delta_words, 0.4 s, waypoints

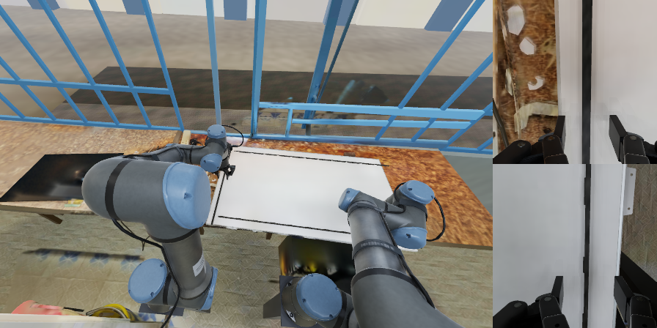R 524 774 295, 3 100 0, -13 0 -99, 49. L -101 819 592, 2 100 -1, 99 -2 -13, 43. Camera 899, 2 77 64, 100 -3 0

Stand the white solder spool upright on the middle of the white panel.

R right 0 open 1 L left 1 up 29 tipaway 0 open 45
